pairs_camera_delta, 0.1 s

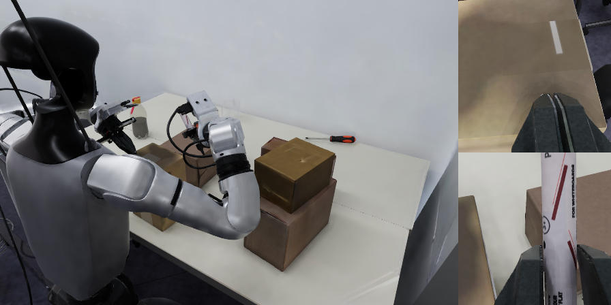R -86 -50 797, -51 -7 85, 81 -37 46, 14. L -237 -4 807, 70 67 -26, -65 43 -62, 0. Camera 595, 1 -86 -51

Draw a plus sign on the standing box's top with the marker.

R: position x=-21 y=-30 z=-10 rotation rx=+8.3 ry=-7.0 rz=+3.3 grip=-14 | L: position x=-2 y=+6 z=+4 rotation rx=-0.7 ry=-1.3 rz=+1.1
